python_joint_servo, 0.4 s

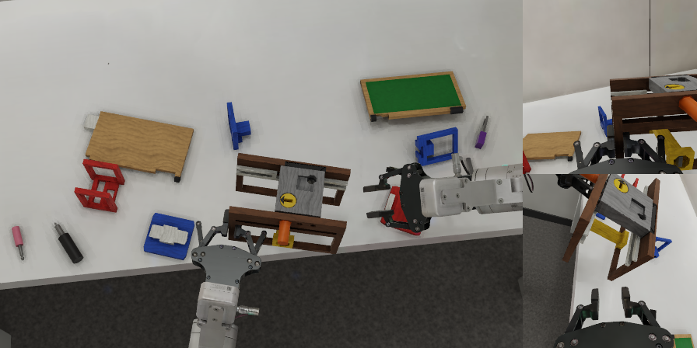R joints 65 42 -91 -62 36 -24 44, 522 -108 132, 20 82 -54, 92 3 39, 28. L joints -4 24 43 -86 -19 -17 24, 513 89 144, 97 -25 3, -25 -97 -4, 9. Camera 193 89 1060, 38 -5 -92, -12 -99 0
right.servo_j([1.126, 0.739, -1.582, -1.083, 0.629, -0.426, 0.761])
right.gripper.move(0.028)
left.servo_j([-0.074, 0.425, 0.743, -1.506, -0.334, -0.304, 0.419])
left.gripper.move(0.009)

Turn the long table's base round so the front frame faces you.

right.servo_j([1.163, 0.698, -1.585, -1.049, 0.659, -0.373, 0.851])
left.servo_j([-0.089, 0.645, 0.701, -1.669, -0.494, -0.226, 0.170])
left.gripper.move(0.000)
